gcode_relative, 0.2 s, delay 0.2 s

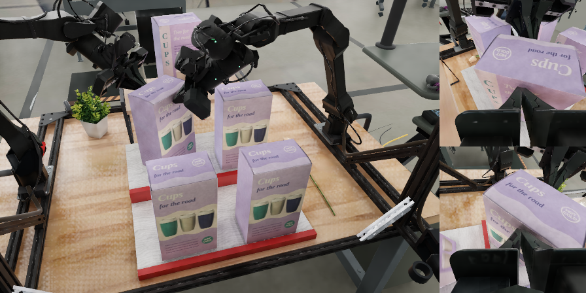R -69 61 272, 32 69 -65, 95 -27 18, 0. L 11 130 266, -51 -68 -52, -81 59 1, 0. Camera -753 153 671, 76 -22 -62, -27 -96 1

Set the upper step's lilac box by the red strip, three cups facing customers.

T1 G91 G1 X-6.5 Y4.7 Z-1.2 A3.2 B0.3 C-3.7 S0.0
T2 G91 G1 X-2.4 Y-3.7 Z-0.1 A-0.3 B0.4 C-1.2 S0.0
